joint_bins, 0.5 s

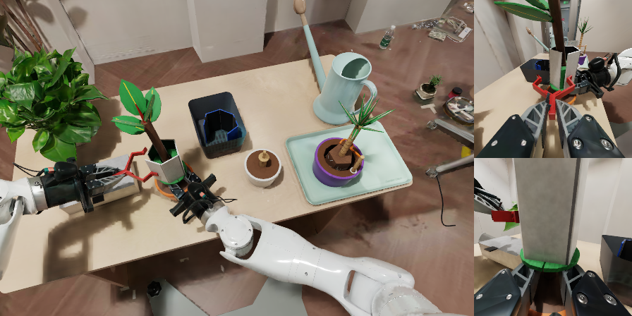R joints -70 -70 28 -83 28 -9 -21, 487 97 91, 83 56 -9, 56 -83 0, 20. L joints 61 -35 -58 -71 -38 0 -69, 479 225 163, 29 -86 -41, -95 -32 0, 10. Camera 104 0 817, 48 -10 -87, -20 -98 0

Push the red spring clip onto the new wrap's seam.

128 128 128 128 128 128 128 0 140 136 125 113 123 129 135 0
